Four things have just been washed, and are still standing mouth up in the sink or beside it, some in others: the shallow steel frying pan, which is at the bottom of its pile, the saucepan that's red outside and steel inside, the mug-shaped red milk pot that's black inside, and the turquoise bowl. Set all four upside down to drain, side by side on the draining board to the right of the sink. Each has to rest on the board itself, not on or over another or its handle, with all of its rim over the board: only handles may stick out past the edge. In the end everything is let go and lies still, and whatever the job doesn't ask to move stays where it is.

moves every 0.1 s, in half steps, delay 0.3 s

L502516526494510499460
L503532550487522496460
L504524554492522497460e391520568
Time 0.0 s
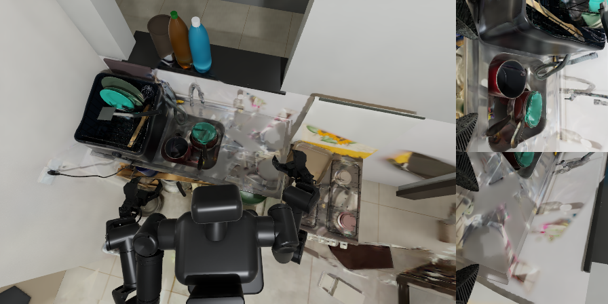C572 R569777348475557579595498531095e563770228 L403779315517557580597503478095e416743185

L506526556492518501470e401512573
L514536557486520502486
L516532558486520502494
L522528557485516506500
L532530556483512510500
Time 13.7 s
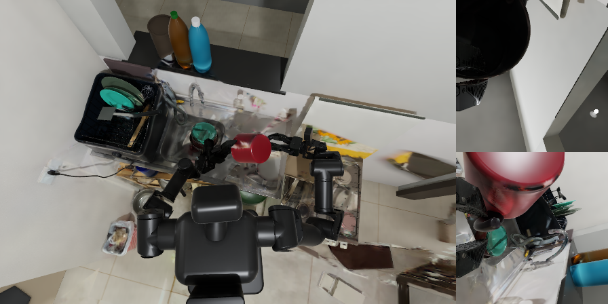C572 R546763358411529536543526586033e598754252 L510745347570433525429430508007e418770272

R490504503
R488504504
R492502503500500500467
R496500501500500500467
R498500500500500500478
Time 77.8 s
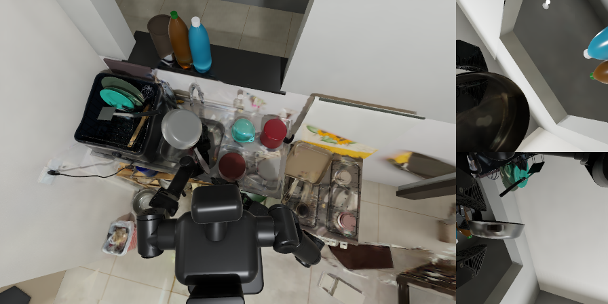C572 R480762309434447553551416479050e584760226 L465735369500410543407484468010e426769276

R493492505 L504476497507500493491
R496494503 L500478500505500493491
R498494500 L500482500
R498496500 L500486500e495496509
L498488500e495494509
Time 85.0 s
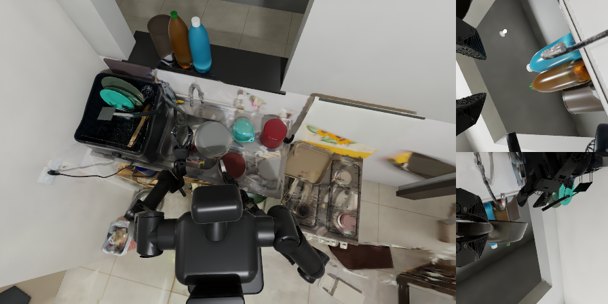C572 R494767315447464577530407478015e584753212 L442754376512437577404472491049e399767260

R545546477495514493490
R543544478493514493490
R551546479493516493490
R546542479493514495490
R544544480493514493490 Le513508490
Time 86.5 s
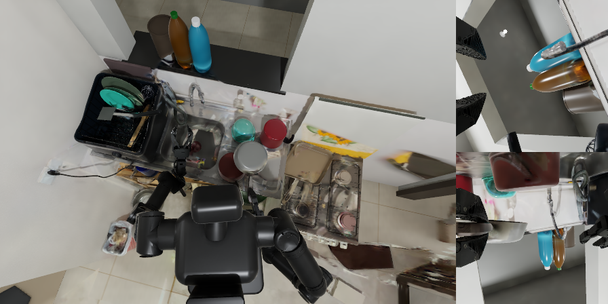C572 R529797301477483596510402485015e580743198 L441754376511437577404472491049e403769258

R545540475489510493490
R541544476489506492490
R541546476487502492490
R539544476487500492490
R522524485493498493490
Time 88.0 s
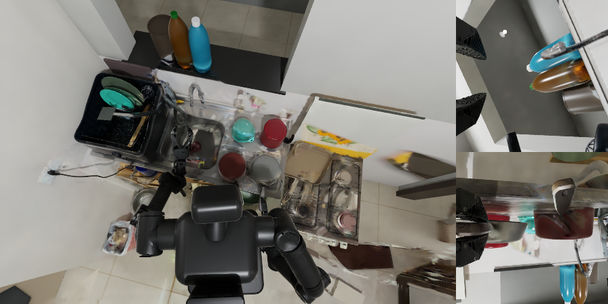C572 R546820292487499599500400499015e578744197 L441755376511437577404472491049e406771256

R501512496 L496502499
R500508498
R500504498
R502502498
R502504498
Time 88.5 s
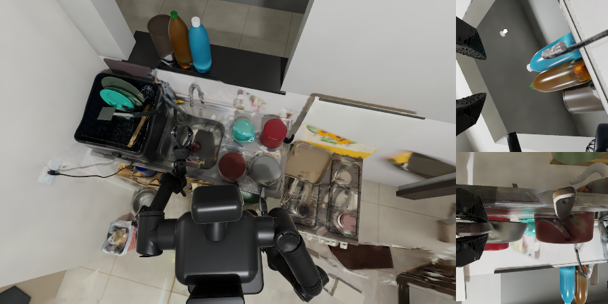C572 R547823292487499599500400499015e577746198 L441754376511437577404472491049e407771256

R502504498
R501502496
hold
hold
hold
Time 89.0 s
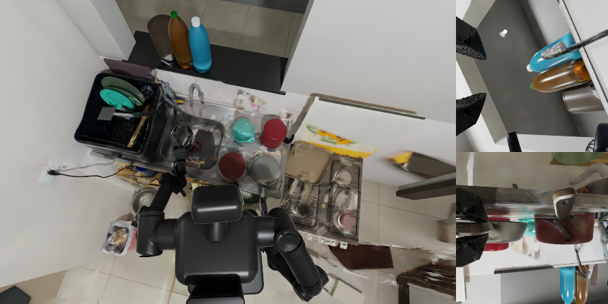C572 R547823292487499599500400499015e577746198 L441754376511437577404472491049e407771255

hold
R496510501501500494490
R492516501505500489490
R491516505505500491490
R493514507505500493490
R497508505
R498508502
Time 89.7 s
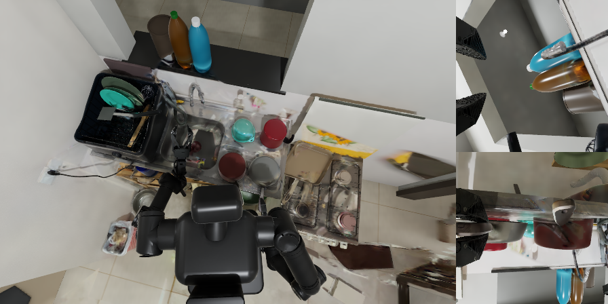C572 R546825291486499599495400498015e576748199 L441754376511437577404472491049e408771255

R498508500
R498510502
R498508502
R498506502
R498506502
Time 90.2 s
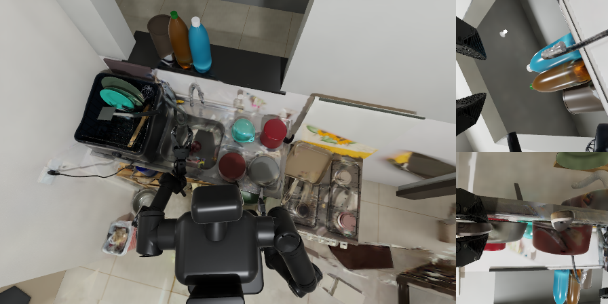C572 R545827292486497599492400496015e573751201 L441754376511437577404472491049e408771255

R498504500500500500536
R500502500500502500536
R500504500498502500530
R500506500498500500512
R502506500
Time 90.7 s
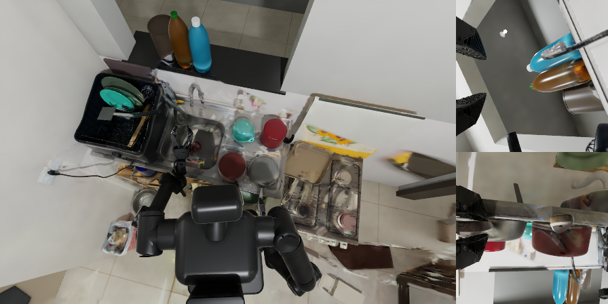C572 R545828292486497599492400495029e573752201 L441754376511437577404472491049e408771255

R502506500
R500506498
R500504498
hold
hold
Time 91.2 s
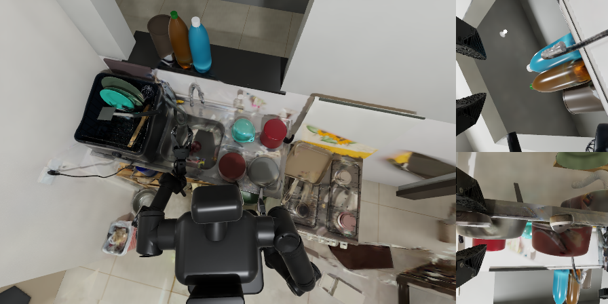C572 R545828292486497599492400495049e572752201 L441754376511437577404472491049e408771255

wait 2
R499500496500502502500
R499498494
R516498471
R535498449
R533504461
R538504466
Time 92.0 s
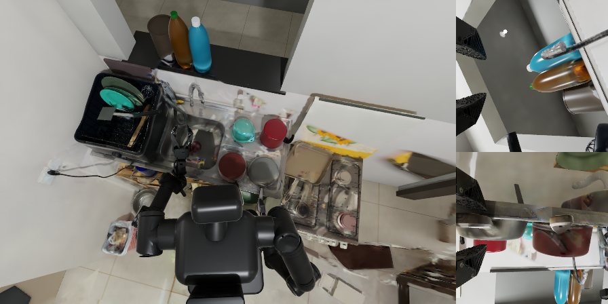C572 R546828291487496599493400495049e572751201 L441754376511437577404472491049e408771255

R549498461
R542502466
R529476476500500500521
R527450480500500500521
R531440475500500500515
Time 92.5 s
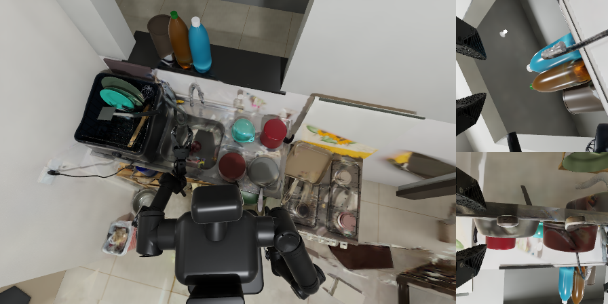C572 R555828280487497599494400496049e576747199 L441754376511437577404472491049e408771255

R531438473500500498506
R518462483
R507488491
hold
hold
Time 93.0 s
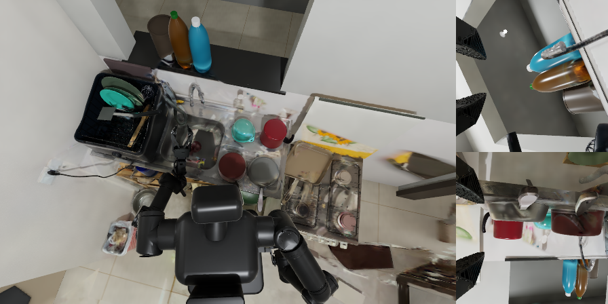C572 R561817275487496599494400495069e582737195 L441754376511437577404472491049e408771255

hold
hold
hold
hold
hold
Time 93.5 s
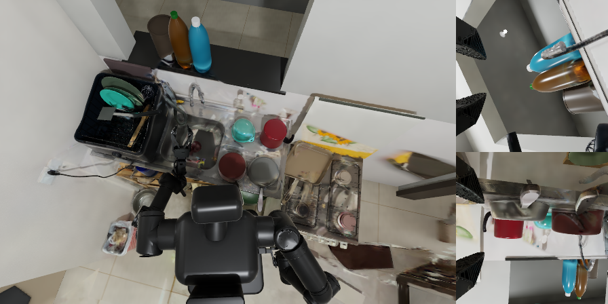C572 R562816275487497599494400496069e583736194 L441754376511437577404472491049e408771255

hold
hold
hold
hold
hold
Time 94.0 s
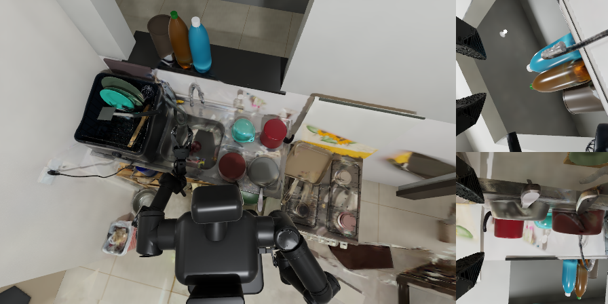C572 R562816275487497599493400496069e583736194 L441754376511437577404472491049e408771255

hold
hold
hold
hold
hold
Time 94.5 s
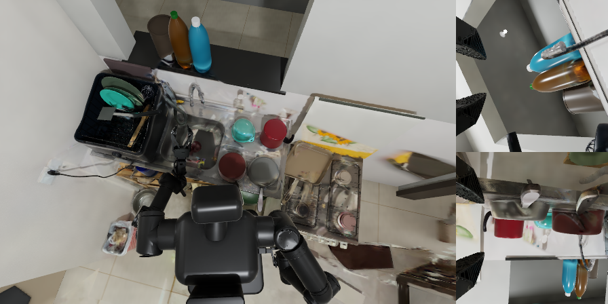C572 R562816275487497599493400496069e583736194 L441754376511437577404472491049e408771255

done
